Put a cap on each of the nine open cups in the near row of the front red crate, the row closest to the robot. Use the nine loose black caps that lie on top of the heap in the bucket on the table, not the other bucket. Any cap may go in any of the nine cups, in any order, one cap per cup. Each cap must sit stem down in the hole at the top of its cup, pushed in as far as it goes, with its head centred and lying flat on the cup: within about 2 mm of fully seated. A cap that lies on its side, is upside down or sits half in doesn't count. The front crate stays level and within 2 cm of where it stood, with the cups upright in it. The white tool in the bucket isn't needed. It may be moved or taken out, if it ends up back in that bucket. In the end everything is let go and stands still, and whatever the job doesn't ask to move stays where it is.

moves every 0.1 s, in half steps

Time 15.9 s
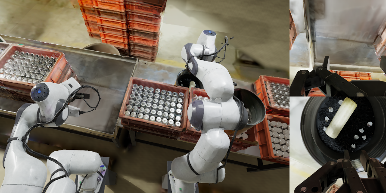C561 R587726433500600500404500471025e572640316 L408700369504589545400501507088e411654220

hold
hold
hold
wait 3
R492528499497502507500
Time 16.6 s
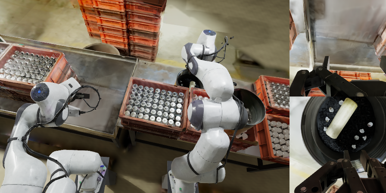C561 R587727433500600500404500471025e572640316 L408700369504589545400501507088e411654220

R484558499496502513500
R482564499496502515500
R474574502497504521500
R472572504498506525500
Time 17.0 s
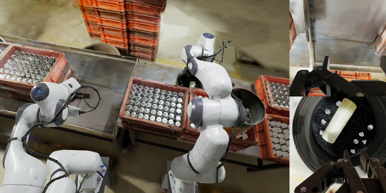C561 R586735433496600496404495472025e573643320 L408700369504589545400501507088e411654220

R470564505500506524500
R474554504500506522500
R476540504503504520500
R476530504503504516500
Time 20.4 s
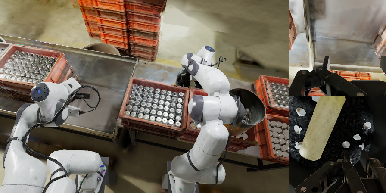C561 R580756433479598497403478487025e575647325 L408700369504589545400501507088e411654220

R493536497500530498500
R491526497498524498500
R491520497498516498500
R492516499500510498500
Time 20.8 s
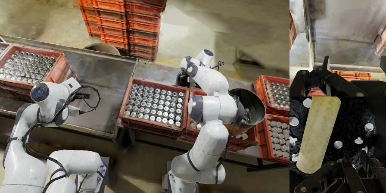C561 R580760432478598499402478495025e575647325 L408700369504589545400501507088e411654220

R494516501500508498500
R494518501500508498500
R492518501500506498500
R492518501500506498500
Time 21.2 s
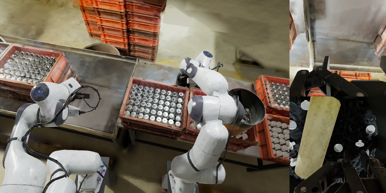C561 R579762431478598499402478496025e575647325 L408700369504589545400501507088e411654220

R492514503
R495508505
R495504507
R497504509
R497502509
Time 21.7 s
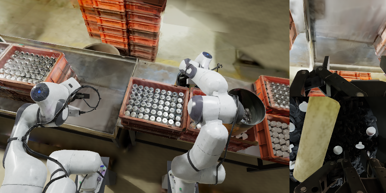C561 R579763430479598499402479497025e575647325 L408700369504589545400501507088e411654220

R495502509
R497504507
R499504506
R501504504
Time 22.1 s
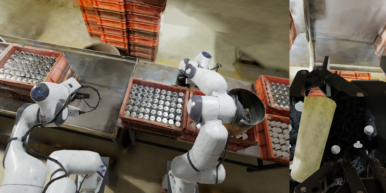C561 R578763431479598500402479499025e574647325 L408700369504589545400501507088e411654220

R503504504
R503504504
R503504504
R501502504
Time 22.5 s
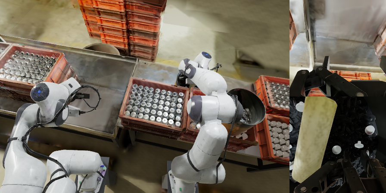C561 R579764431479598500402479499025e574647325 L408700369504589545400501507088e411654220

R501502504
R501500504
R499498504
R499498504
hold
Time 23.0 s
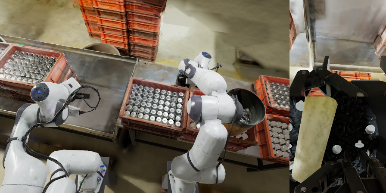C561 R579764431479598500402479499025e574647325 L408700369504589545400501507088e411654220

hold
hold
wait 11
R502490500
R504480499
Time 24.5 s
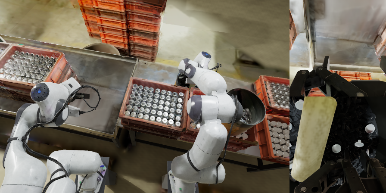C561 R578763431479598500402479499025e574647325 L408700369504589545400501507088e411654220

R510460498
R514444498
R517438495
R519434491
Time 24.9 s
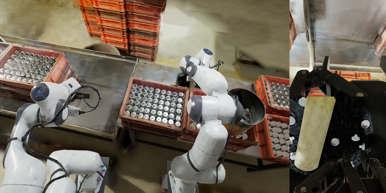C561 R579757433478598500402478498025e574646324 L408700369504589545400501507088e411654220

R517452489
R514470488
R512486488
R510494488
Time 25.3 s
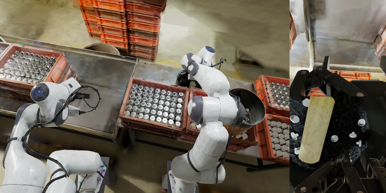C561 R580753433478598500402478498025e574645323 L408700369504589545400501507088e411654220

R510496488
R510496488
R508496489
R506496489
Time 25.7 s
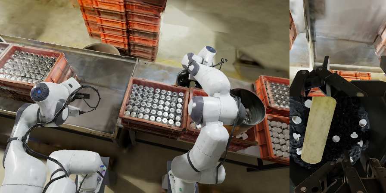C561 R581753432478598500402478499025e575645322 L408700369504589545400501507088e411654220

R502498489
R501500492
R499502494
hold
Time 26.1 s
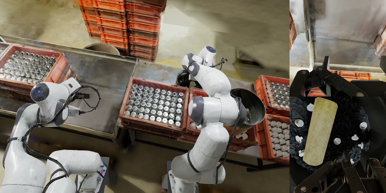C561 R581752431479598499402479499025e575644322 L408700369504589545400501507088e411654220

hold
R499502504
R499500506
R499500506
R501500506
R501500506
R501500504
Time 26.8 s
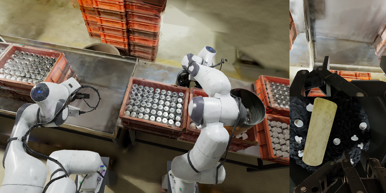C561 R581752431479598500402479499025e574644321 L408700369504589545400501507088e411654220

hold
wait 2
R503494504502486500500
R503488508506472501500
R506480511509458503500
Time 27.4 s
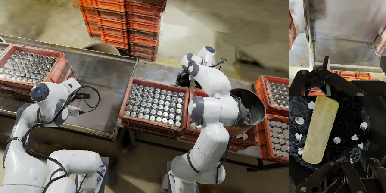C561 R581752432480598500402480492025e575644321 L408700369504589545400501507088e411654220

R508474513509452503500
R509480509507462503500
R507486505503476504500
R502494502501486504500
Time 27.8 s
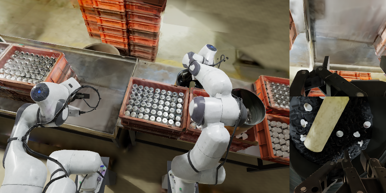C561 R582750433480598501405480477025e575644321 L408700369504589545400501507088e411654220

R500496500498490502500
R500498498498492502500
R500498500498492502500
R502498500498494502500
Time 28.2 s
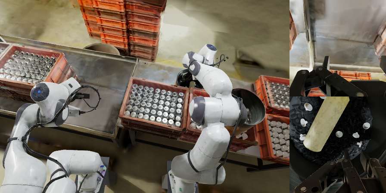C561 R581749432479598500405480474025e575644321 L408700369504589545400501507088e411654220

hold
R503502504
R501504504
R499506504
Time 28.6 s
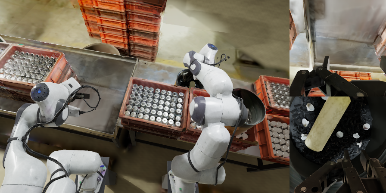C561 R582749432479598499406479473025e576644321 L408700369504589545400501507088e411654220

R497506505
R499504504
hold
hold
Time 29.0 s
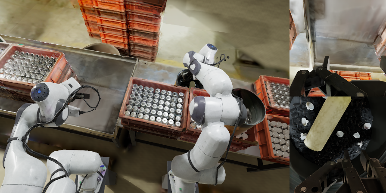C561 R582749433479598499406479473025e576645322 L408700369504589545400501507088e411654220

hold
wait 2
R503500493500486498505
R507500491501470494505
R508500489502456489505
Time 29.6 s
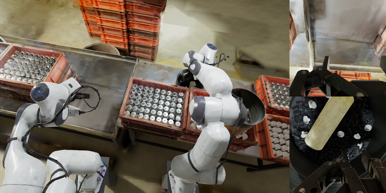C561 R582749432480598498408480465030e576645322 L408700369504589545400501507088e411654220

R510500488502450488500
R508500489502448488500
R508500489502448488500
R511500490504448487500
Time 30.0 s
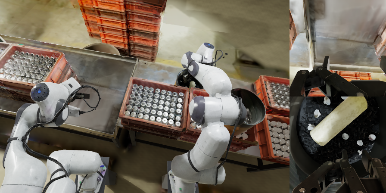C561 R583750431486599495420486442030e575645322 L408700369504589545400501507088e411654220

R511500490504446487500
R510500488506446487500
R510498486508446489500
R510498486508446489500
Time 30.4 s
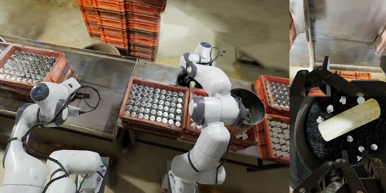C561 R585750431493600494438491422030e575645322 L408700369504589545400501507088e411654220

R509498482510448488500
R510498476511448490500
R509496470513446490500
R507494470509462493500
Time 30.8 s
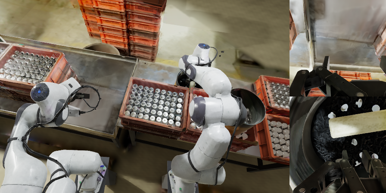C561 R586751431498600497460496408030e575644321 L408700369504589545400501507088e411654220

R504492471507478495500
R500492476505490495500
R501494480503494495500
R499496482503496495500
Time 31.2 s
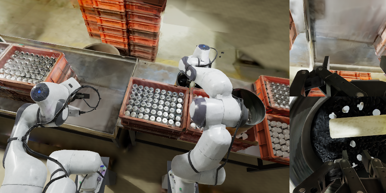C561 R587750430499600498466498406030e575643319 L408700369504589545400501507088e411654220

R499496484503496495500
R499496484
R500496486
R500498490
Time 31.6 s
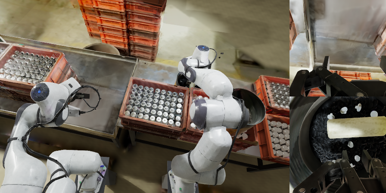C561 R587750428500600500467500406030e575641317 L408700369504589545400501507088e411654220

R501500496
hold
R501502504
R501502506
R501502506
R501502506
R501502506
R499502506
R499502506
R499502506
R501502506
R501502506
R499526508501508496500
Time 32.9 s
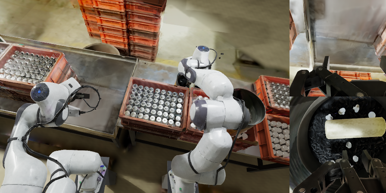C561 R587750427501600500467500406030e575641317 L408700369504589545400501507088e411654220

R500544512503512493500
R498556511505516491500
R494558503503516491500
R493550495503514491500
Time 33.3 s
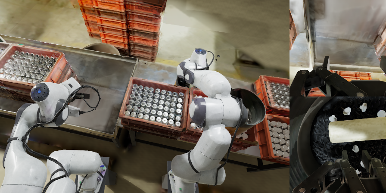C561 R587757430504600502463503407030e575643320 L408700369504589545400501507088e411654220

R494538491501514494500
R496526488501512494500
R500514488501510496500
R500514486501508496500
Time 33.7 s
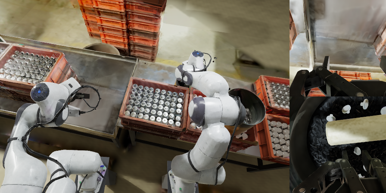C561 R587761430505600502460504408030e575644321 L408700369504589545400501507088e411654220

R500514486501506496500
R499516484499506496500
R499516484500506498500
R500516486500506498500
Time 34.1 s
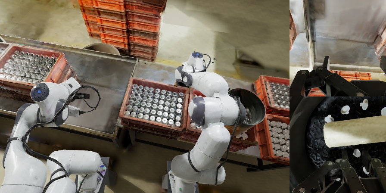C561 R587763429506600502460504408030e575644322 L408700369504589545400501507088e411654220

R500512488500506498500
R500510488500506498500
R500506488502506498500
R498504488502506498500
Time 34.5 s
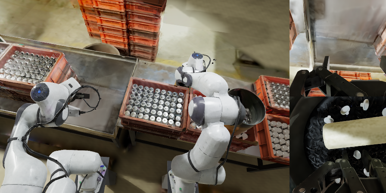C561 R587764429506600502460504408030e575645322 L408700369504589545400501507088e411654220

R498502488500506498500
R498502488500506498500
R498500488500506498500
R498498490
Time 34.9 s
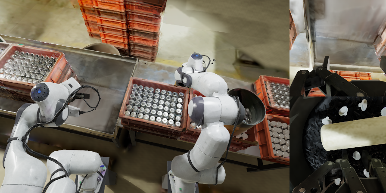C561 R587765429506600502458505409030e574645322 L408700369504589545400501507088e411654220

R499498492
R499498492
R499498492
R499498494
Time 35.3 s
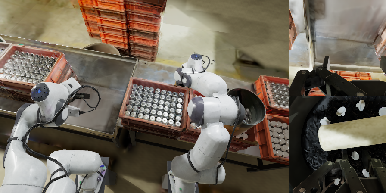C561 R587765428507600502457505410030e574644322 L408700369504589545400501507088e411654220

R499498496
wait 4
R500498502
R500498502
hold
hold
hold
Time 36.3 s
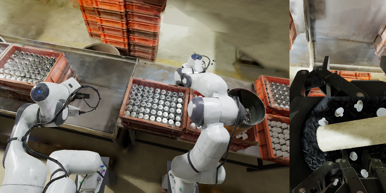C561 R587765427507600502457505410030e574644321 L408700369504589545400501507088e411654220

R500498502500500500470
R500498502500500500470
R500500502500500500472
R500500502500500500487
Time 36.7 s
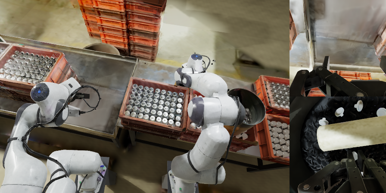C561 R587764427507600502457505410013e574644321 L408700369504589545400501507088e411654220

R500500502500500500488
R500500502500500500488
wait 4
R500490502500496500490
R500478502
R501476504500478500490
R499476504500462500490
R497482505498450500490
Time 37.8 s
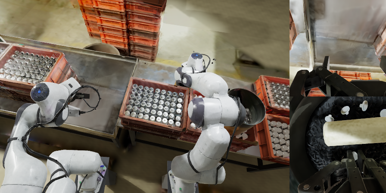C561 R586762429507600504467506406013e574643320 L408700369504589545400501507088e411654220

R497488505496446501490
R499494504496444501490
R499496506496444501490
R499498508498444502490
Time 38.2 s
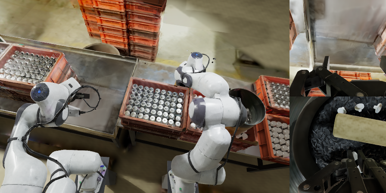C561 R586760429507600505493506400013e574643320 L408700369504589545400501507088e411654220

R499498508498444502490
R500500510498444502490
R498502514498444502490
R497504517500442502490
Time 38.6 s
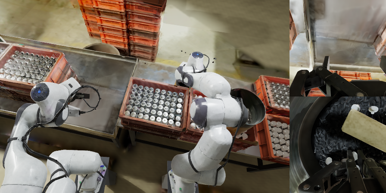C561 R585760430505600506520505402013e576643319 L408700369504589545400501507088e411654220

R497508519500442502490
R499516516500456502490
R500522514500470502490
R500528512500482502490
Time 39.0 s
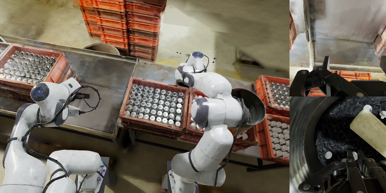C561 R585760431504600507539505408013e576643319 L408700369504589545400501507088e411654220

R500528512500488502490
R500528510500490502490
R499526508500492502490
R501522508500494502490
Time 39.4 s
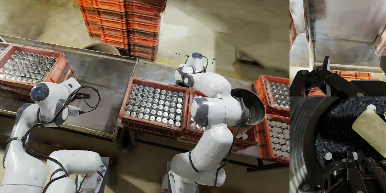C561 R585762431504600507541505409013e577644320 L408700369504589545400501507088e411654220

R501518508500494502490
R501516506501494504490
R501514506501494504490
R501514506
R499514506
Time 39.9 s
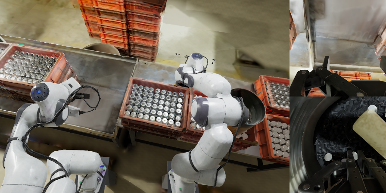C561 R585763431504600507542505410013e577644321 L408700369504589545400501507088e411654220

R499512506
R499508506
R497504505
R497498505
